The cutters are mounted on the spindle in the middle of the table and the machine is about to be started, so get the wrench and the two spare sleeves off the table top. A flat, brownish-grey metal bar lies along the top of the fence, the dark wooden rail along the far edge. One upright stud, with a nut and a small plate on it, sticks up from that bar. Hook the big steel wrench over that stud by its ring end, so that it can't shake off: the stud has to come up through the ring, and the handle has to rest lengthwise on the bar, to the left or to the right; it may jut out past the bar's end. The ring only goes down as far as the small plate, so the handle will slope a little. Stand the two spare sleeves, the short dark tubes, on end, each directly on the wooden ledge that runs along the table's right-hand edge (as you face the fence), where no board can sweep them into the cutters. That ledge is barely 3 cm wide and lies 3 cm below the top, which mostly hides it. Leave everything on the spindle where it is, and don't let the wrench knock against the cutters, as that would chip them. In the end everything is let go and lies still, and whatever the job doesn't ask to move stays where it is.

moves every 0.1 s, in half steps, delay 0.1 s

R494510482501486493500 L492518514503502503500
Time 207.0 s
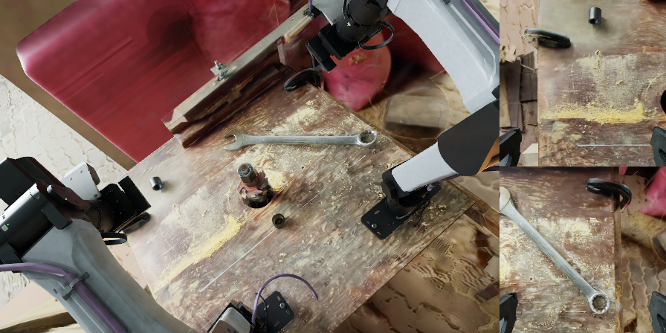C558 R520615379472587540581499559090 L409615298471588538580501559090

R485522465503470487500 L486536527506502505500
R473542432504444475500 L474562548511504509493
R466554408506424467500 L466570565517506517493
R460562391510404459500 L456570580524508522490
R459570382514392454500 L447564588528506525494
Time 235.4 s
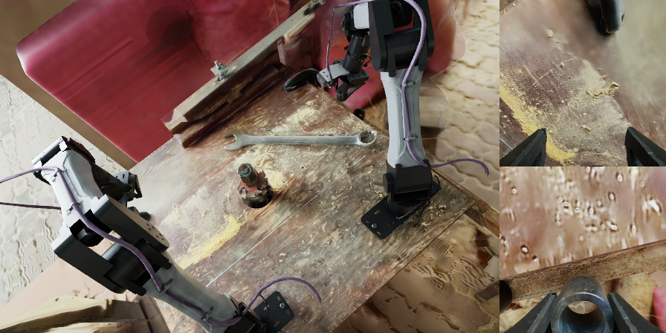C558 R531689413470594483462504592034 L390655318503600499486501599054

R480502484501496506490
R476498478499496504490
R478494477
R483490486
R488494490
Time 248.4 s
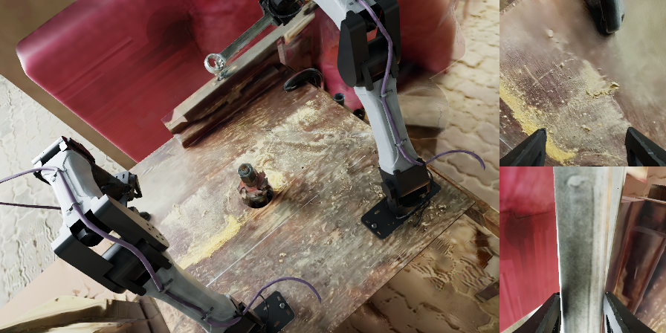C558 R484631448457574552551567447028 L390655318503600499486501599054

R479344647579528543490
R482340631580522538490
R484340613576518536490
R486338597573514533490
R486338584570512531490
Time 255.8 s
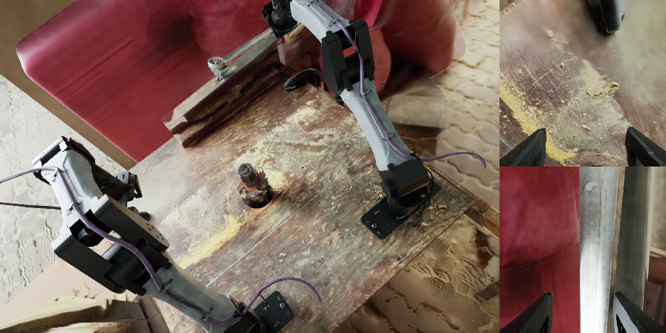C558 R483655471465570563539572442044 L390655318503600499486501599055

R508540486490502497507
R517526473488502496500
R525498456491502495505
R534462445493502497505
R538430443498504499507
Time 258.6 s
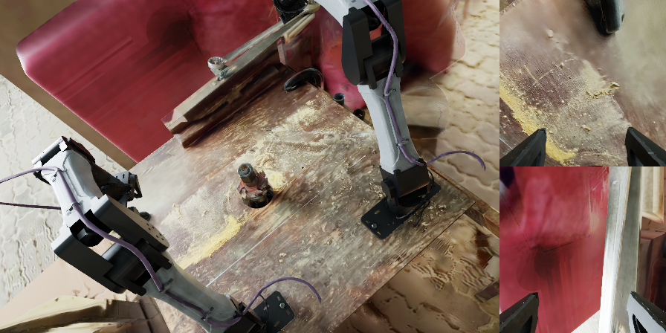C558 R490631458463566565537575446060 L390655318503600499486501599055

R513540487487504494500
R513540487487504494500
R510538488487504494500
R510538488488502496500
R510538488488502496500
R512538489488504496500
R512536489488504496500
R510534490489504494500
R510534490488502496500
R510534490488502496500
R510534490488502496500
R510532490489504494500
R510532490491504495500
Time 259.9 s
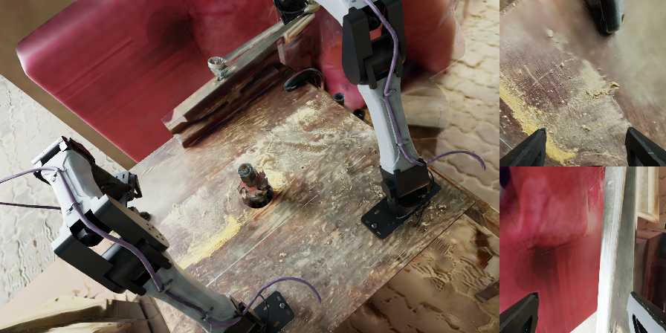C558 R490632457463567564538574444060 L390655318503600499486501599055

R509530492491502495500
R508530491491502495500
R506526492493502497500
R508526493493502497500
R508526493493502497500
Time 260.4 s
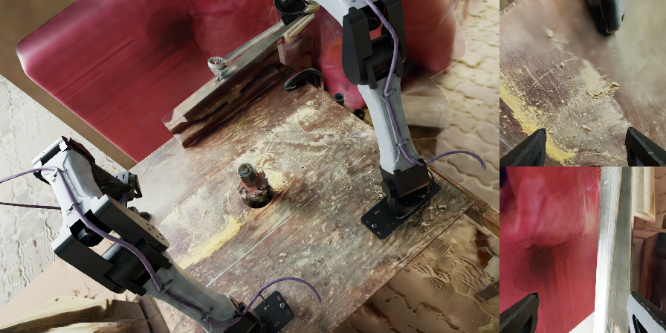C558 R491633457463568564538574444060 L390655318503600499486501599055

R506526492493502497500
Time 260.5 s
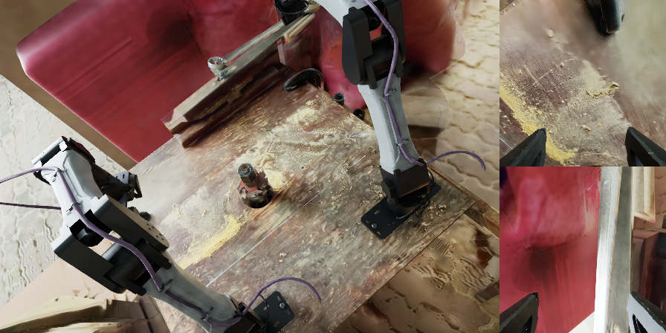C558 R491633457463568564538574444060 L390655318503600499486501599055

done
